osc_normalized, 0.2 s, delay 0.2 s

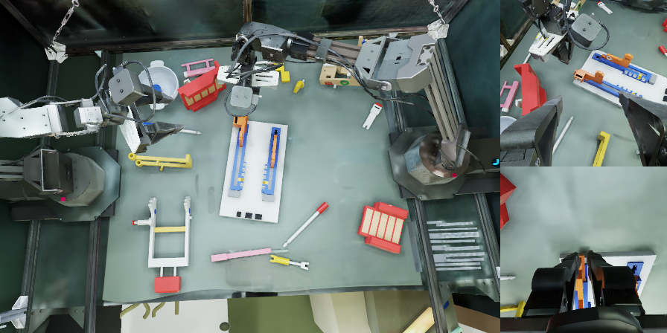R 195 7 62, -25 3 -97, -21 -98 2, 6. L 87 170 241, 28 -78 -56, -93 -35 2, 63. Camera -204 20 861, 26 -1 -97, -6 -100 -1

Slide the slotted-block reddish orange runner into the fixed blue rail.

[-0.006, 0.010, -0.039, 0.004, 0.004, 0.016, 0.82, 0.000, 0.000, 0.000, 0.000, 0.000, 0.000, -1.00]
